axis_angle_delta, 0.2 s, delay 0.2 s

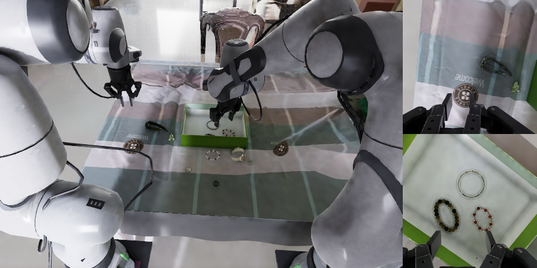R 546 -40 97, 4 3 -100, 60 -80 0, 69. L 539 345 179, 0 0 -100, 16 -99 0, 30. Camera -214 24 800, 70 2 -72, 6 -100 2

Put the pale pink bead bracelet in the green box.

right position: -7.3 1.8 1.8; rotation: -0.02 -0.03 -1.00 16.9
left position: 0.0 0.0 0.0; gripper: 3.0
